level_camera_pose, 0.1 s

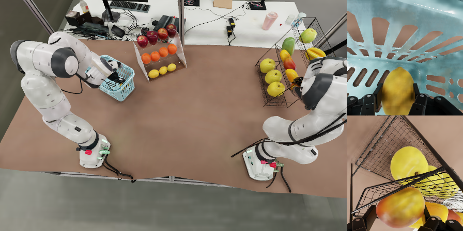R 826 914 662, 11 79 60, -62 -42 67, 74. L -373 1056 779, 36 93 10, 85 -28 -45, 52. Camera 1112, 1 90 44, 100 -1 0
R707728416511579560438458567074 L407764445536593510585472455052

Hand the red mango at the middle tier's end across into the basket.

R706728416511579560438458566074 L407765445537593510585471455012
